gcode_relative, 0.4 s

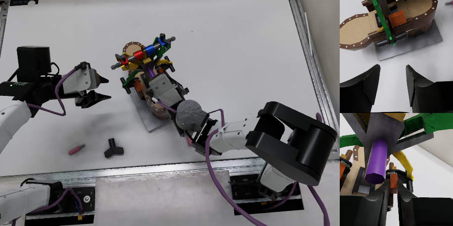R 324 -25 146, 93 37 3, 33 -86 39, 12. L 290 139 147, 21 -87 -45, -97 -12 -21, 44. Camera -30 -28 804, 33 -1 -94, -7 -100 -1

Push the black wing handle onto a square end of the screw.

T1 G91 G1 X-8.9 Y-4.0 Z-0.3 A0.1 B-0.1 C-0.1 S34.3
T2 G91 G1 X0.0 Y0.0 Z0.0 A0.0 B0.0 C0.0 S43.6
